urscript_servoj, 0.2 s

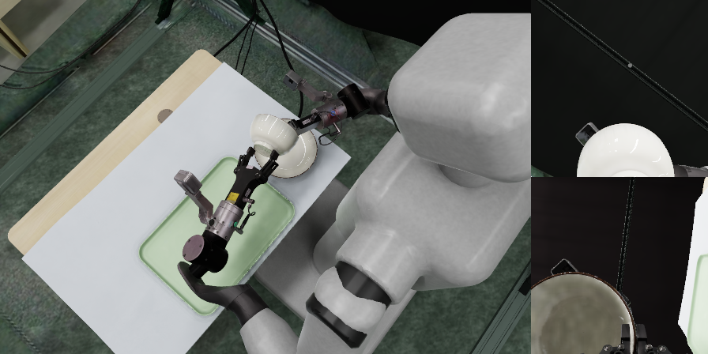R joints -8 23 -23 -79 77 41 50, 320 -7 170, 33 93 16, 12 12 -99, 6. L joints 17 27 7 -100 -40 26 -63, 300 53 222, 24 -97 -2, -75 -20 63, 71. Camera 79 296 1100, 19 -23 -95, -75 -66 0
servoj([-0.1402, 0.3971, -0.3973, -1.3790, 1.3436, 0.7178, 0.8722]) # right
rq_move(235) # right
servoj([0.2932, 0.4632, 0.1246, -1.7506, -0.6899, 0.4461, -1.0946]) # left
rq_move(0) # left

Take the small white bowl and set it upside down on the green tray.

rq_move(255) # right
servoj([0.2868, 0.4588, 0.1340, -1.7531, -0.6879, 0.4467, -1.0845]) # left
